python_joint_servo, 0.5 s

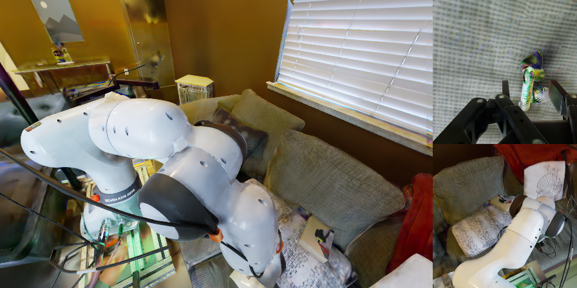R joints -58 75 1 -99 18 173 4, 283 -457 -344, 5 2 -100, 98 18 6, 50. Camera 98 -479 517, 38 71 -59, 88 -47 -1
arm.servo_j([-1.020, 1.304, 0.023, -1.721, 0.309, 3.023, 0.069])
arm.gripper.move(0.050)

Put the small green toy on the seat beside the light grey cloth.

arm.servo_j([-1.013, 1.362, 0.019, -1.659, 0.307, 3.031, 0.071])
